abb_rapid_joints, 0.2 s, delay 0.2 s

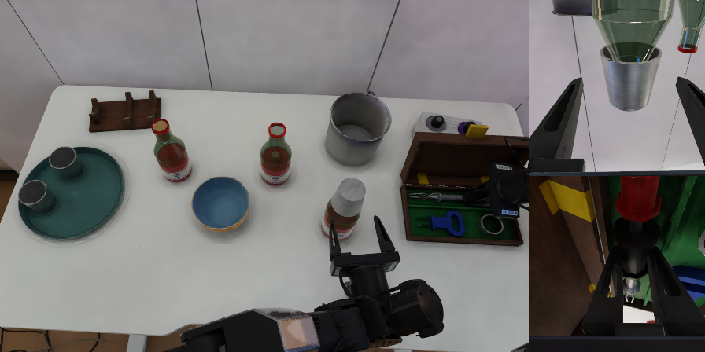R joints -22 144 -95 35 20 68, 428 -444 29, 23 28 -93, -97 1 -24, 21. L joints -74 160 -117 -8 78 145, 311 -156 137, 99 12 -11, -12 99 0, 76. Camera 52 -4 790, 48 2 -88, 4 -100 0
T_ROB_R: MoveAbsJ [-22.0,144.2,-94.8,34.7,20.5,67.7], vmax, fine, tool0;
T_ROB_R: g_MoveTo 20.9;
T_ROB_L: MoveAbsJ [-73.5,160.2,-117.2,-8.2,78.5,144.9], vmax, fine, tool0;
T_ROB_L: g_MoveTo 76.5;

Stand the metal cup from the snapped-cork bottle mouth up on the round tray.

T_ROB_R: g_MoveTo 0.0;
T_ROB_L: MoveAbsJ [-68.6,160.9,-115.7,-20.7,74.3,155.5], vmax, fine, tool0;
T_ROB_L: g_MoveTo 77.5;
